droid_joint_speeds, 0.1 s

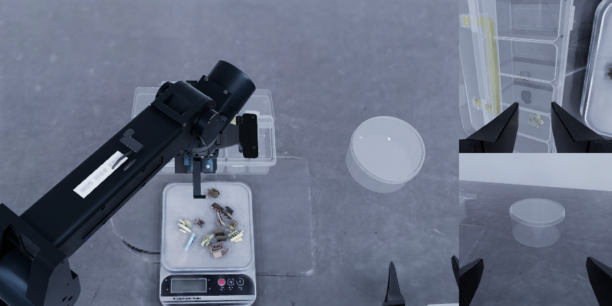R joints 0 1 1 -13 -5 -3, 238 -291 112, 97 8 -22, 9 -99 4, 88. L joints -37 127 120 -65 -15 52, 433 45 96, 35 4 -93, -93 -5 -36, 26. Camera 8 14 892, 46 -3 -89, 2 -100 4

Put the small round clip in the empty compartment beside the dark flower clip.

[0.00, 0.00, 0.00, 0.00, 0.00, 0.00, 0.00, -0.10, -0.01, 0.08, -0.47, 0.24, -0.34, 0.71]
